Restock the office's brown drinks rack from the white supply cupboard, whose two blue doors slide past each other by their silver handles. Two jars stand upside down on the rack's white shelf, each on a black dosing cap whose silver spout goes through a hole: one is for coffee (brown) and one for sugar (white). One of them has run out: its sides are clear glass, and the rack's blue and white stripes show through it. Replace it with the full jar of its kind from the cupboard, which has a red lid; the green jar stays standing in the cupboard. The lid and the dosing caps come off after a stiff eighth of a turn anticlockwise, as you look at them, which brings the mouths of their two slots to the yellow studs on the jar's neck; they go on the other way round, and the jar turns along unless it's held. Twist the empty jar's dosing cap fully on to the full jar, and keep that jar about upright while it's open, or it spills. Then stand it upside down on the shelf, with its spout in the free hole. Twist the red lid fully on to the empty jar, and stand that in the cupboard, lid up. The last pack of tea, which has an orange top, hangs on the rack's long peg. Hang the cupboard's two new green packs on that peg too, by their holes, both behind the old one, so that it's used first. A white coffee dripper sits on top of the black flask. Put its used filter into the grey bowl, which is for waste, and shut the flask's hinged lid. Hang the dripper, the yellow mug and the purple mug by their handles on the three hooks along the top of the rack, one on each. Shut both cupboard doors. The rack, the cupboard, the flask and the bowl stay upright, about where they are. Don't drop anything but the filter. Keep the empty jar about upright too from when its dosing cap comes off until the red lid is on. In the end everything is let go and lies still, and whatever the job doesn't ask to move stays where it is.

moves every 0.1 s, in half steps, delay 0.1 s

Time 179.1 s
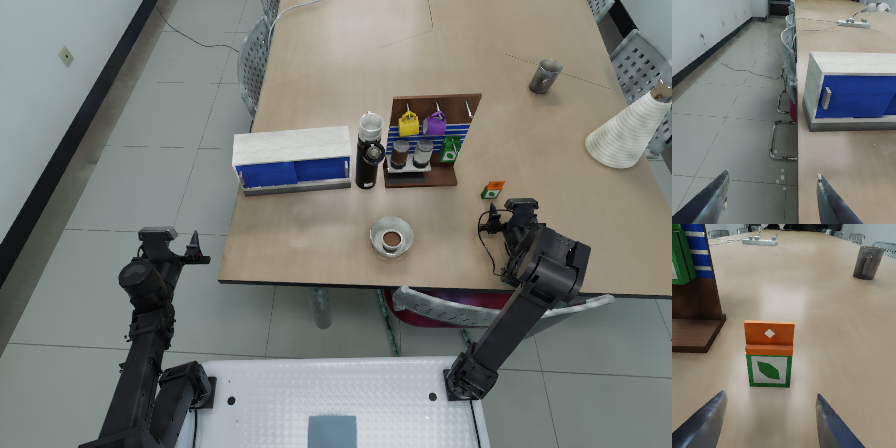C560 R615719393499517599600500501056 L404686351502524597600499498057

R493512506 L500504494496508501500
R499506498 L508504500496506501500
R499506498 L504504501
R501506498 L502506501
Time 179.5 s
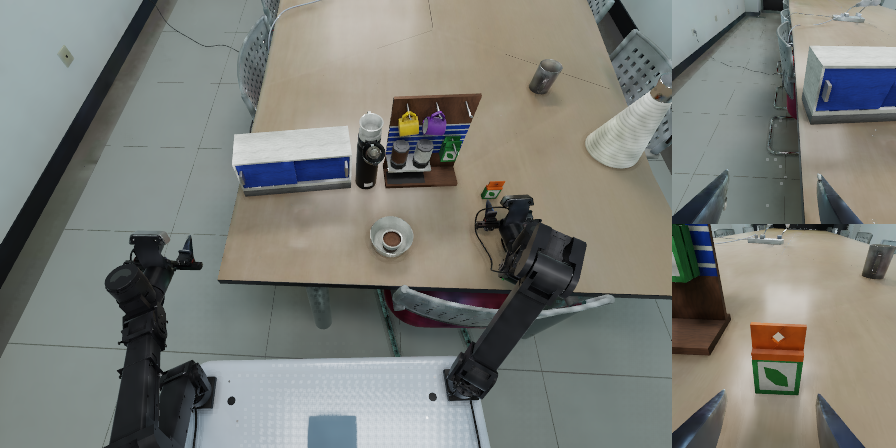C560 R614720394498517599600500502056 L404686349504525597600499496057

R501506498 L503504503
R499506498 L502504501
R499504498
hold
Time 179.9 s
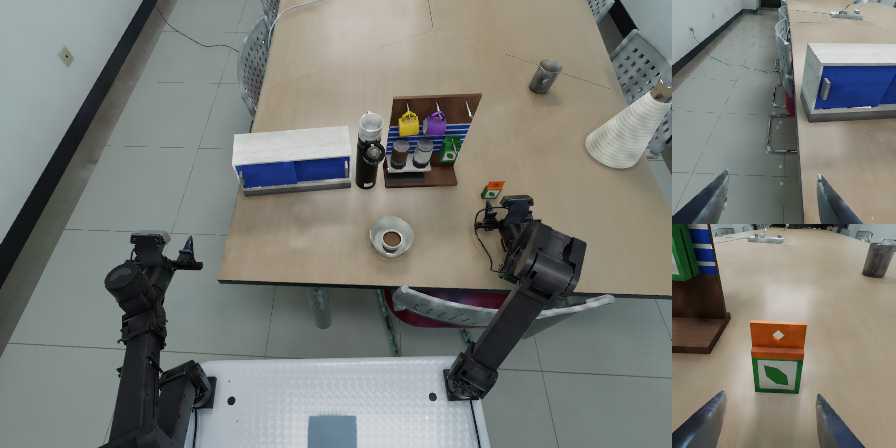C560 R614720394498517598600500502056 L404686350506526596600499494057

hold
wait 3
R496504509500500500508
R497508519500500500508
R501512537502502499505
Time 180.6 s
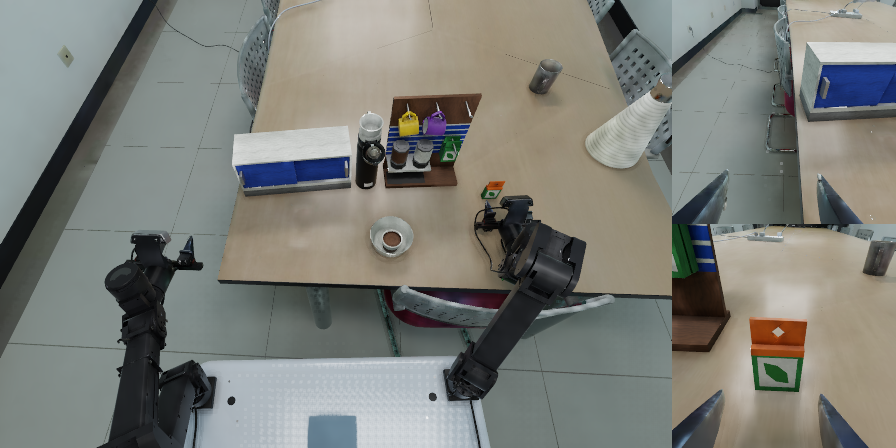C560 R614721395498518598600500502063 L404686350506526596600499494057

R500516549
R500514549
R501508545
R503502536
